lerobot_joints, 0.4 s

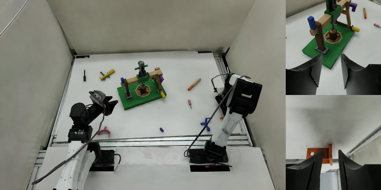R joints -24 119 77 -59 11 -34, 252 -470 22, -24 -11 -97, 20 -98 6, 28. L joints -3 28 22 0 37 3, 239 195 235, 78 -62 -8, -63 -78 1, 36. Camera -191 23 964, 53 2 -85, -1 -100 -3
{"right_j1.pos": -23.9, "right_j2.pos": 118.6, "right_j3.pos": 77.4, "right_j4.pos": -59.5, "right_j5.pos": 10.9, "right_j6.pos": -34.0, "right_grip.pos": 32, "left_j1.pos": -2.6, "left_j2.pos": 28.0, "left_j3.pos": 21.6, "left_j4.pos": 0.4, "left_j5.pos": 36.6, "left_j6.pos": 2.7, "left_grip.pos": 41}

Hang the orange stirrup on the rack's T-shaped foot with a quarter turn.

{"right_j1.pos": -24.2, "right_j2.pos": 119.4, "right_j3.pos": 77.1, "right_j4.pos": -58.7, "right_j5.pos": 10.7, "right_j6.pos": -34.6, "right_grip.pos": 32, "left_j1.pos": -2.6, "left_j2.pos": 28.0, "left_j3.pos": 21.6, "left_j4.pos": 0.4, "left_j5.pos": 36.6, "left_j6.pos": 2.7, "left_grip.pos": 40}
